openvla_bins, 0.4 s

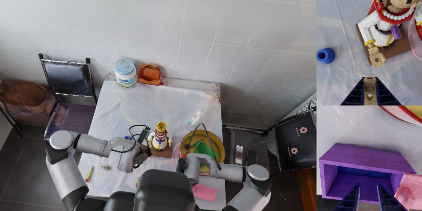R 147 450 1114, -4 55 83, 100 9 -1, 28. L -78 234 1092, 17 6 98, 91 37 -18, 17. Camera 1264, 2 -49 -87

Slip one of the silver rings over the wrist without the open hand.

127 142 148 127 128 128 68 128 128 128 128 128 128 0
